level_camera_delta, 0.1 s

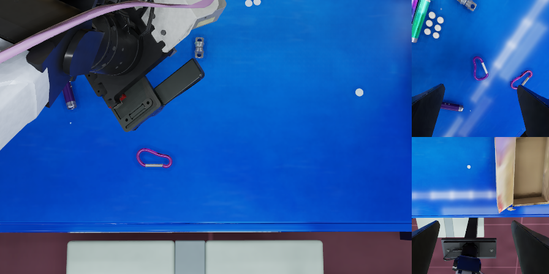R 274 407 123, -1 88 47, 100 2 -2, 87. L -49 617 166, 43 89 16, 52 -10 -85, 86. Camera 706, 5 99 15, 100 -5 0

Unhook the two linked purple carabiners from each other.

done
